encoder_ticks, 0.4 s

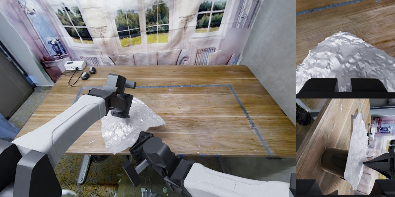R joints 52 91 42 20 8 -85, 323 49 127, 65 59 -47, 35 31 88, 29. L joints -15 103 84 -36 0 0, 416 134 135, 55 -16 -82, -27 -96 1, 0. Camera 41 21 657, 68 2 -73, 1 -100 -2
2634,3080,2525,2277,2142,1081,29,1873,3216,3001,1636,2053,2051,0

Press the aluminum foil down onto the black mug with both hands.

2633,3078,2527,2288,2140,1081,50,1873,3216,3001,1635,2052,2050,0
